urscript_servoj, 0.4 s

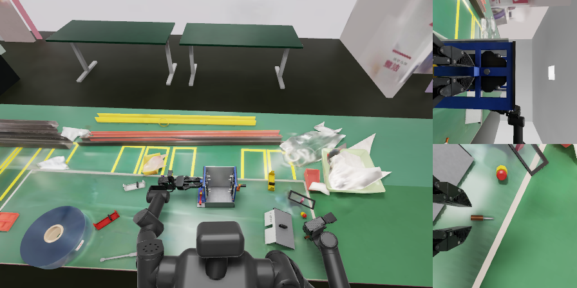R joints 35 -48 -33 -113 -129 25 -81, 269 -536 81, 12 -24 -96, -90 -43 -1, 37. L joints -46 23 -46 -31 52 -27 -89, 523 113 192, 5 -100 5, -100 -5 0, 18. Camera -105 0 1324, 64 2 -77, 4 -100 1
servoj([0.6170, -0.8302, -0.5689, -1.9806, -2.2519, 0.4436, -1.4212]) # right
rq_move(167) # right
servoj([-0.8083, 0.4094, -0.7964, -0.5444, 0.9070, -0.4731, -1.5524]) # left
rq_move(212) # left

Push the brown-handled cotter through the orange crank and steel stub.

servoj([0.5997, -0.8316, -0.5323, -1.9590, -2.2301, 0.4213, -1.4010]) # right
servoj([-0.8022, 0.4102, -0.8067, -0.5402, 0.8982, -0.4665, -1.5504]) # left
rq_move(248) # left
